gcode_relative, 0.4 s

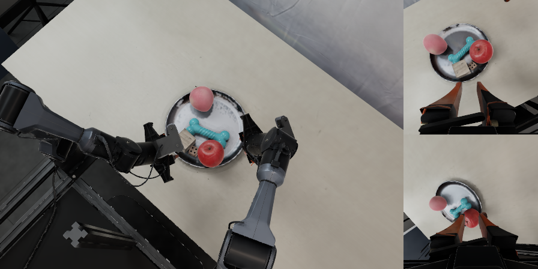R 335 -89 144, 5 34 -94, -42 -85 -33, 31. L 188 59 118, 48 -13 -87, -46 -88 -12, 32. Camera 37 -187 1177, 22 19 -96, 66 -75 0

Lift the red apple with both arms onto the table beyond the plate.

T1 G91 G1 X5.5 Y9.8 Z-16.1 A0.2 B3.6 C-0.2 S30.8
T2 G91 G1 X-5.3 Y-14.0 Z-7.9 A1.7 B-0.1 C-1.0 S31.2
